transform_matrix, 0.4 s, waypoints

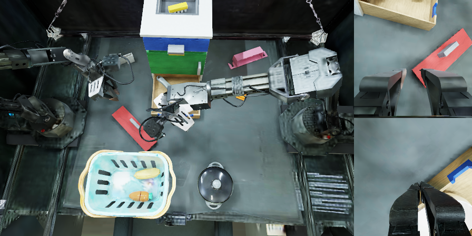R 11 23 42, 0 2 -100, 69 72 1, 0. L 90 240 79, -17 -52 -84, -96 -12 27, 21. Camera -244 3 777, 34 2 -94, 3 -100 -1
right matrix: -0.721 0.693 0.003 0.011 0.693 0.721 0.018 0.023 0.010 0.015 -1.000 0.042; gripper: 0.000
left matrix: 0.245 -0.955 -0.167 0.090 -0.843 -0.125 -0.524 0.240 0.479 0.269 -0.835 0.079; gripper: 0.021

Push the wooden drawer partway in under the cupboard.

right matrix: -0.715 0.699 0.003 0.041 0.699 0.715 -0.007 0.019 -0.007 -0.003 -1.000 0.022
left matrix: 0.256 -0.952 -0.168 0.089 -0.838 -0.132 -0.530 0.241 0.483 0.276 -0.831 0.079
